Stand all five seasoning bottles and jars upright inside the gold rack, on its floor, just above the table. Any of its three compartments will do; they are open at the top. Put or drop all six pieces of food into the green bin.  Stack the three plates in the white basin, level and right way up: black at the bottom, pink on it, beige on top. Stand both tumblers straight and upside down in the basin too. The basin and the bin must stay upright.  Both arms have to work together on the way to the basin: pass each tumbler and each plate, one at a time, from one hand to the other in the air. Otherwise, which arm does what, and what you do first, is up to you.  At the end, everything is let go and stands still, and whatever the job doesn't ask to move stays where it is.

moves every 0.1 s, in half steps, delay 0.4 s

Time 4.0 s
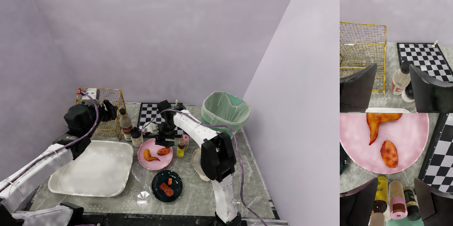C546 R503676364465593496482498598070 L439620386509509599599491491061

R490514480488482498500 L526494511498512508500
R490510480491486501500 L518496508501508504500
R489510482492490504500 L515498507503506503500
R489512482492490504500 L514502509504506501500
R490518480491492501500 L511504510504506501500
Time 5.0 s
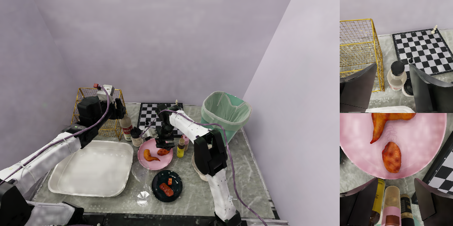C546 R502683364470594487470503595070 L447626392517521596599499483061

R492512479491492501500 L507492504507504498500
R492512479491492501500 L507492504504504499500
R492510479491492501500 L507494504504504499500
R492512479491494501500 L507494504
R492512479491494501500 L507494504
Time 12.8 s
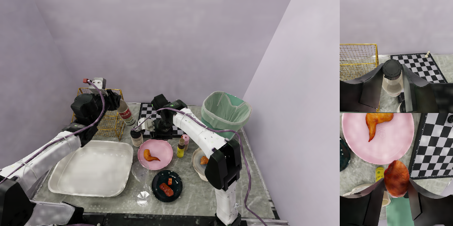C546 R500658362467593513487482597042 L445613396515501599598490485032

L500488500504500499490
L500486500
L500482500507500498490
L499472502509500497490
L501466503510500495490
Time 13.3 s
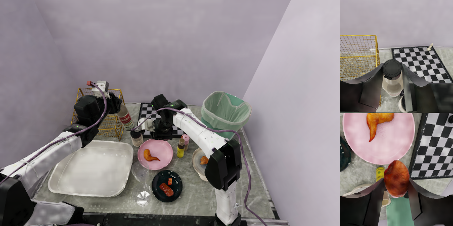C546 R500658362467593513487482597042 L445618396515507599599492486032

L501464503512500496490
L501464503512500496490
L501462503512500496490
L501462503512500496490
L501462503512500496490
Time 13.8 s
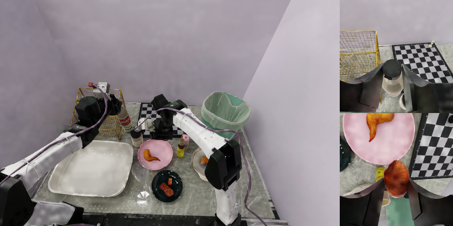C546 R500658362467593513487482597042 L445620396515509598599492486032

L501462503512500496490
L501462503512500496490
L501464503512500496490
L501464503512500496490
L499464502512500496490
L499466502510500495490
L499468502509500497490
L499468502509500497490
L499468502509500497490
L499468502509500497490
L499468502509500497490
L499468502509500497490
L499470502509500497490
L500474500508500496490
L500478500505500497490
L500482500
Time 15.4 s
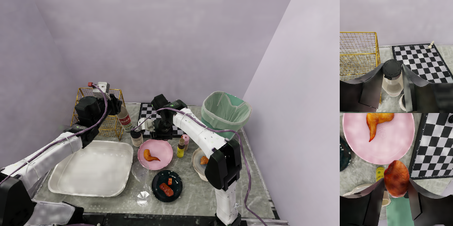C546 R500658362467593513487482597042 L445619396515508599599492486032

L500484500
L500486500
L501490498
R500500500 L501492498
L501492498
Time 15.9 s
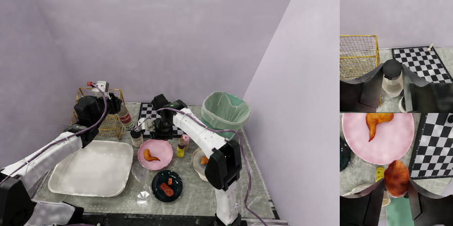C546 R500658362467593513487482597042 L445617396515505599599492486032

L501492498
L501492498
L501492498
L499494497
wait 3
R529474509508510501490 L499474497
R556450521518522504490 L499444496
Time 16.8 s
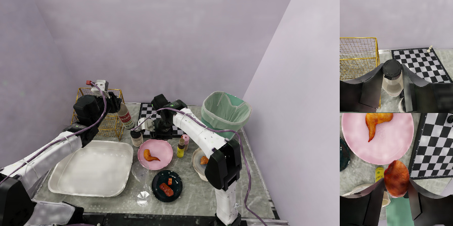C546 R500658362467593513487481597042 L445616396515504599599492486032

R586414526527530507490 L494416494500498494490
R604382530537538510490 L488404492500494487490
R610364532540538513490 L482408486496496480490
R608370529539536515490 L477416482492496474490
R604382528534530518490 L454430487487494468490
R602390529531526521490 L437438494483494467490
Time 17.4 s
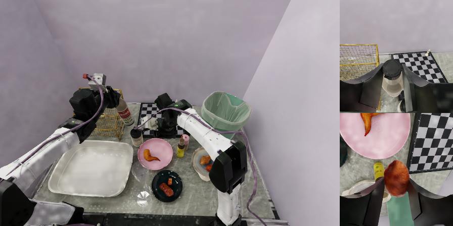C546 R508651364467591524496473596042 L445603396515500599598490485032

R594408527527520521490 L425464503482496471490
R580418524523514520490 L425488509482496477490
R568424522522510522490 L433516518479500480490
R541442518518502516490 L461540523477502486490
R544440521519500519490 L458546531478504491490
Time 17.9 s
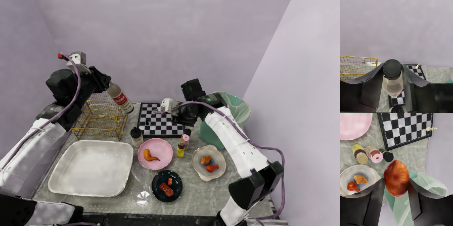C546 R529629369467580550519453586042 L435580394510495599596473489032

R549436523521500520490 L451546534479504493490
R563430527524500525490 L436538536481502494490
R549432523523500520490 L446532531485500495490
R547436524523496520490 L446534531485502499490
R548438528524496523490 L448538531484504505490
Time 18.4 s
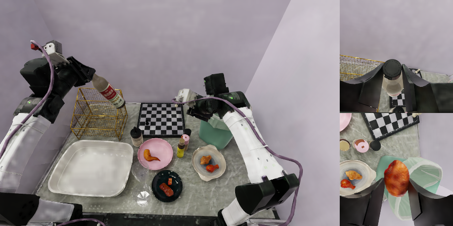C546 R542623372465574557531452582042 L423577396508499600594467492032

R561440533525496527490 L432542539482504509490
R551446529522496522490 L443544534485502508490
R546456532520494523490 L442552536481500513490
R544468540519492525490 L444556536479502518490
R556474548518494529490 L432552541480502523490
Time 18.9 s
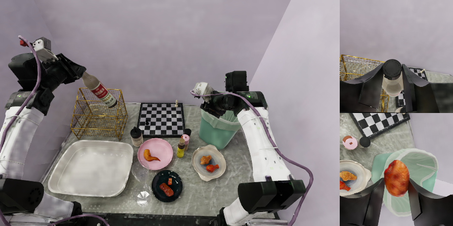C546 R556618376461566564543452576042 L410577401506502600595468495032

R548482545515496524490 L441550533483502520490
R538492550511494523490 L441560531480500521490
R526494549511494523490 L450562530480502521490
R524496550511494525490 L456556532482502522490
R531496546511498525490 L455554529483502520490
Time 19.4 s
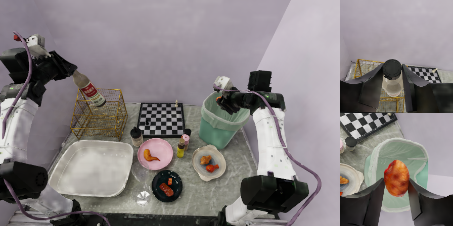C546 R570616381456556570554453570042 L397579407503507600598478498032

R527496540510498522490 L458554524484500518490
R515496530507496517490 L469550517486500512490
R507500530504494514490 L477548513486500510490
R503502528503494511490 L479548512487502508490
R505500529503496509490 L479548514487500508490
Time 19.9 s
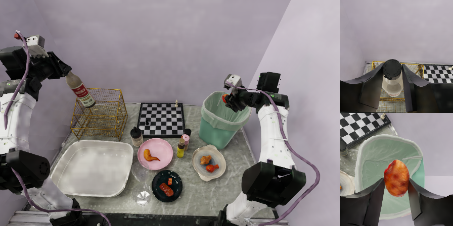C546 R576617388452549573559456568042 L390584411502511599599490499032

R510492528504496508490 L476550515487500508490
R510484528506496506490 L474550517487500508490
R510482528508496507490 L474550517487500508490
R508486521506498506490 L477544513487500506490
R505488516504498506490 L484542510488500504490
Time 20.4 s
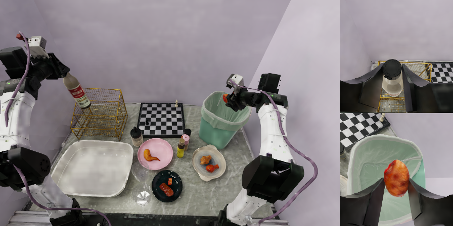C546 R576620391449548572560460569042 L387586412501513599600496499032

R504486514504498506490 L489538507489500503490
R504484514504496506490 L492536506489500501490
R504486512504496506490 L492536506489500501490
R503486511504496506490 L492536506489500501490
R501488509504496506490 L492536506489500501490
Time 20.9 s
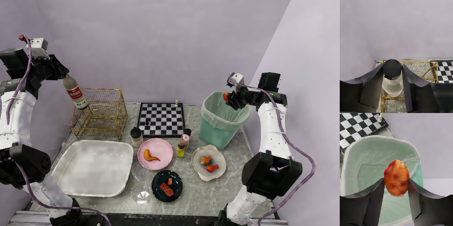C546 R577620393449547572560460569042 L385588414500514599600499500032

R501488509504496506490 L492536506489500501490
R501488509504496506490 L492534506489500501490
R502488507504498506490 L492534506490500499490
R502488507504498506490 L492528506492500499490
R504490508504498506490 L492520504
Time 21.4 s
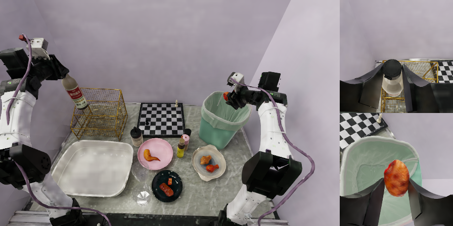C546 R577619394449546572560460569042 L385588414500515599600500500032

R502490507 L493514502
R502492507 L495512503
R502492507 L495512503
R502494507 L495512503
R502494507 L495512503
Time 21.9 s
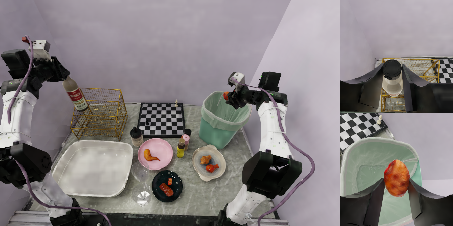C546 R577619394448545573561460568042 L385591414500518598600500500032

R502494507 L495512503
R502494507 L495512503
R502494507 L497510501
R502494507 L497508501
R502494507 L500506500
R503494505
R499492502
R500492500
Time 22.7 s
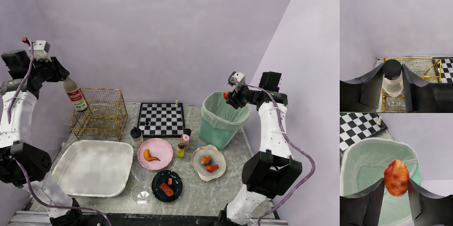C546 R577619394447545572561460569042 L384592415500519598600500500032

R500492500
R500492500 L503504509504500499490
R500494500 L504508520506498500490
R500492500 L503524522506498500490
R500494500 L504538520506498500490
R500494500 L503562516
R500494500 L504570506506498500490
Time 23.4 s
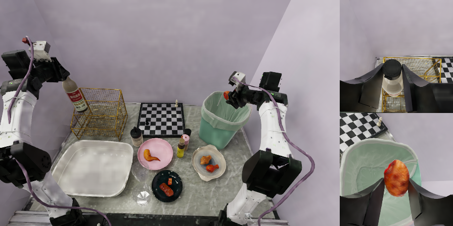C546 R578619395447544572561461569042 L384592415500518598600500500032

R500494500 L508528496510498501490
R500494500 L511504487518498504490
R500494500 L512488483523498506490
R500494500 L513480481522498505490
R500494500 L513496487518498504490
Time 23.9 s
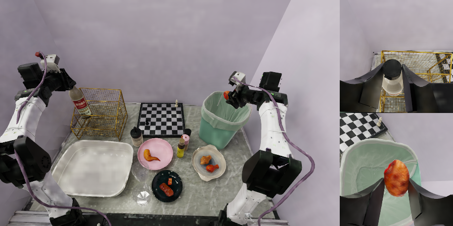C546 R578619395447544572561461569042 L383615419501526597600497500032

L511504493518498504490
L509512490516498503490
L510510489514498502490
L509488490516498503490
L509484490514498502490
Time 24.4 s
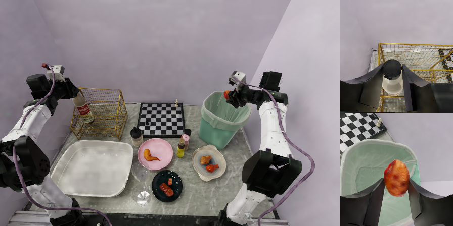C546 R578618395447543573561460568042 L383622418501522598600499500032

L510488489510498501490
L510490489506498500490
L511502487501498498490
L511514487497498497490
R500502500498500499530 L511514487497498497531
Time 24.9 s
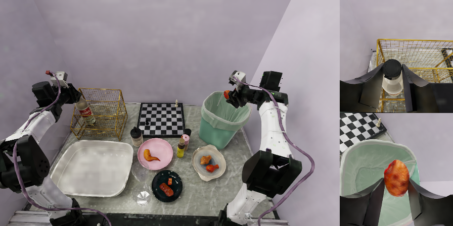C546 R578618395447543573561460568042 L383626418500518598600500500032

R500502500498500499530 L511514487497498497531
R501502498498500499529 L510514489495498496530
R499508497 L511522487491498495500
R499510497 L511528485489498494500
R499510497 L511530485489498494500
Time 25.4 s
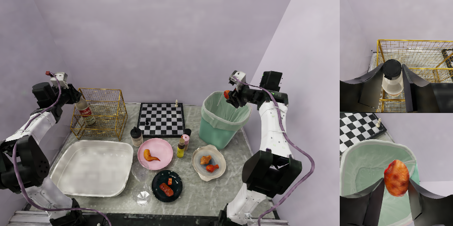C546 R578617395447543573561459568068 L383625418500515599600501500060

R499510497 L511530485489498494500
R489520469490500497500 L511524472482498492500
R479528443485500495500 L511520461472498489500
R472534430481500494500 L511518455468500487500
R465524408479500487500 L508494450472500489500
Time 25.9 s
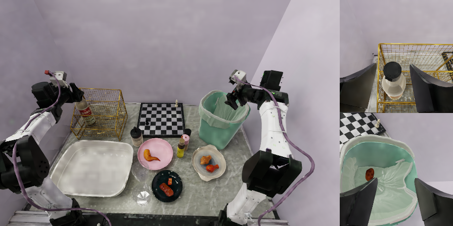C546 R578617395447543573561459568071 L383624419500513599600501500063

R461510401480500479500 L508478444476498490500
R464512412480500479500 L507482447478498491500
R463528408472500476495 L536508442477500488500
R469546408468502475495 L560536440473502485500
R471554408464502475500 L576562436470502482500
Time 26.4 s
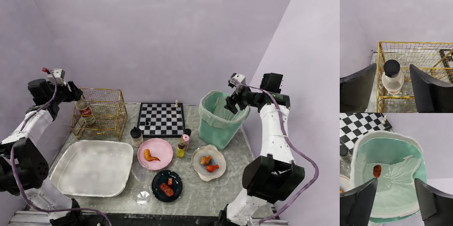C546 R574617386448548571560462570071 L383620415500519598600499500063

R472558407464500474494 L590574437471506480500
R476560406466500474495 L599576442473508479500
R479566405466500474500 L597574443476508477500
R489558425471500478500 L569564455478504482500
R493560430473500479495 L569560457480504485493
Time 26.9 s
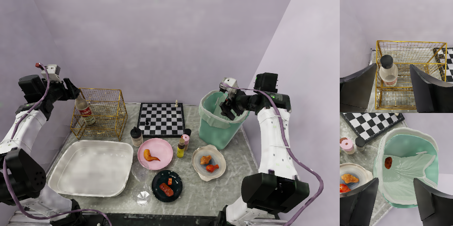C546 R566618373452560564555464576066 L391614407503520598600497497063

R497568434473500479495 L571558456482504486493
R493580424470498477500 L586566450480508485494
R496564436475498481500 L571558458481506487500
R499562439477496482500 L566554459484506492500
R503570440477496482500 L568558459483506494500
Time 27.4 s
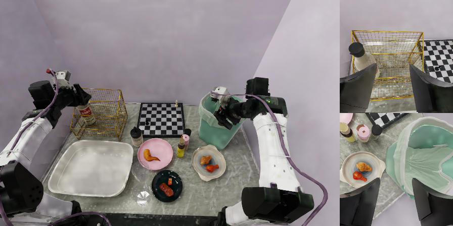C546 R562625362457572555552470580058 L405618401512523597599490490056

R499586432473494481500 L583568453480508496500
R500570443478494482500 L566562460480506496500
R503568446478492482495 L563562462479506499493
R507572447478492484495 L561566461479506501493
R505586441474490483500 L574578455477508505495
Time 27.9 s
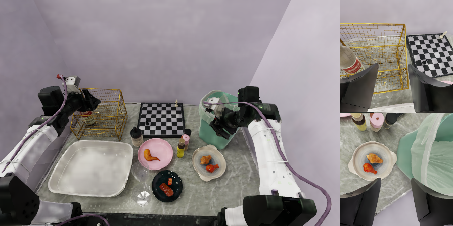C546 R560635353461580544549477584058 L420621394521524595597487482056

R505570451480492485500 L562574459477506505500
R504570455482490486500 L557576462476504509500
R507574458483488488500 L554578463475504513500
R507590454479486487500 L567590457472506516500
R506570462483486488500 L551588460472506516500
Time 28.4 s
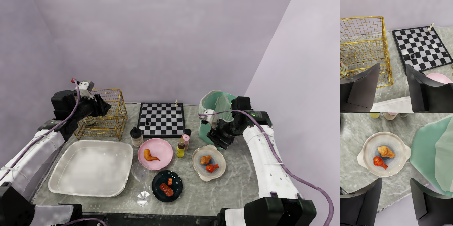C546 R560646346463587533546486588054 L436624389531526592595488472049

R506570468483486488500 L547600461470504520493
R505576472482484490500 L543606464469504524493
R505598466478482491500 L556618464466506527495
R504584468480484491500 L547614467467506523500
R504580474480484491500 L531624476467502523500
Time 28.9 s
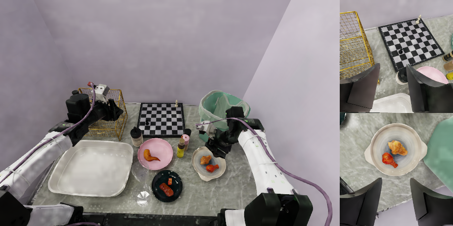C546 R560656341463590524542493590054 L449626385536529589593491465047

R504570480484484492500 L516622484470498522500
R503574478482484492500 L515620486472498520500
R502574473481484494500 L520618485473500518500
R502562473484486492500 L518606485477500518500
R502548473487486494500 L508588484480498515500
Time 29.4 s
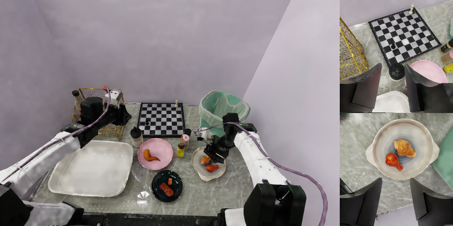C546 R560667339463592515537499593054 L458633383538536585592497460043

R502544473489488494500 L502580486484496511500
R502542473489490494500 L499578489484496511500
R502544473489492494500 L499580491484496510500
R502546473489492494500 L499584491484498511500
R501546471489492494500 L499586489484498511500
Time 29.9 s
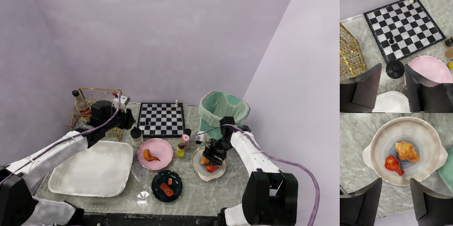C546 R560675340463592510534503594054 L463641384538541583591499459043

R501544471489492496500 L499582489484498510500
R501536471489492496500 L499576485482498509500
R501530471489492494500 L497570482482498509500
R502528469489494496500 L496566480482498511500
R500526466487494496500 L496566480482498511500
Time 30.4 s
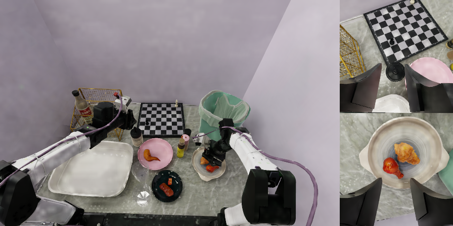C546 R560679340463592510533503594054 L463644386538540584591499459043

R501526465487494496500 L494568479482496511500
R501526465487494496500 L494568479482498511500
R501526465487494496500 L494568479482498511500
R501526465487494496500 L495570477480498510500
R501526465487494496500 L495570477480498510500
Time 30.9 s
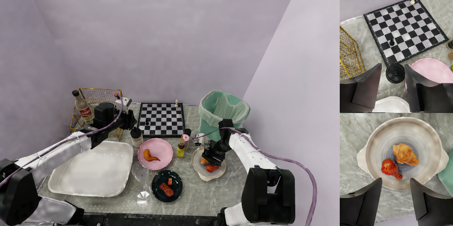C546 R560679341463592511533502594054 L463644386538539584591499459043

R501526465487494496500 L495570477480498510500
R502522467487494496500 L494570479480496510500
R501514477491494495500 L494570479480496510500
R502506486495496496500 L494570479480496510500
R502506488495496496500 L495570477480498510500
R504504489495498496500 L495570477480498510500
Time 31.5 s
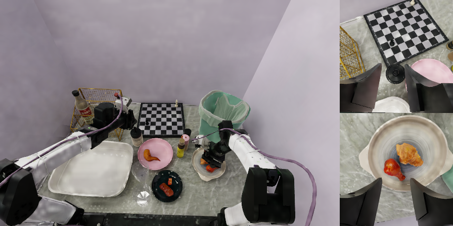C546 R560681338463593508532505595054 L463644386538539584591499459043

R504504489495498496500 L494564479482498511500
R504504489 L495554482484498510500
R504504489 L495552482484498510500
R502504488 L495552482485498508500
R502504488 L495552482485498508500
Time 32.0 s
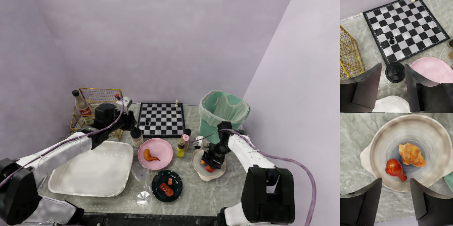C546 R560682338464593507531505595054 L463647386538541583591499459043

R501504490 L495552482485498508500
R503502490 L495550482485498508500
R503502490 L495548482485498508500
R502502492 L495548482485498508500
R502502492 L495548482485498508500
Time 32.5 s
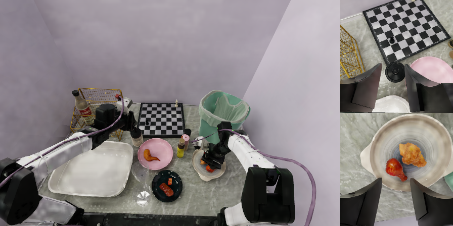C546 R560682338464593507531505595054 L463647386537541583591499459043

R510524489494500498507 L497570482482498509500
R520546485494502498507 L502590482480498510500
R521564486494502498512 L503608484477498511500
R521568494497500497507 L502606488479498512500
R516554509503500497505 L502586494485498508500
R512544514507500498500 L501568496492498506500
R510530516507500498500 L503552499
R509524511505502497500 L503542499
